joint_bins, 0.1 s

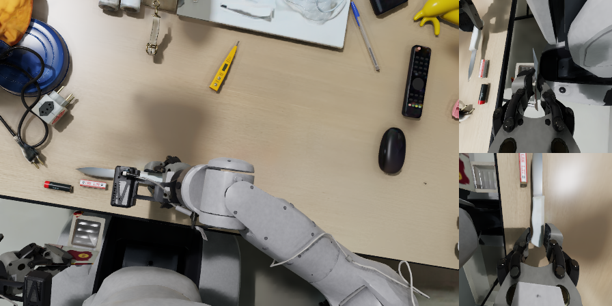R joints -63 -64 27 -109 -57 -27 69, 220 47 28, -6 47 -88, 100 4 -5, 27. L joints 117 -13 -39 -112 100 8 21, 36 189 20, 20 -78 -60, -97 -7 -23, 4. Camera 290 46 857, 1 -17 -99, 17 -97 17

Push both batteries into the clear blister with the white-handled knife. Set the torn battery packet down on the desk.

126 129 127 128 125 128 125 0 125 127 126 128 126 124 128 5
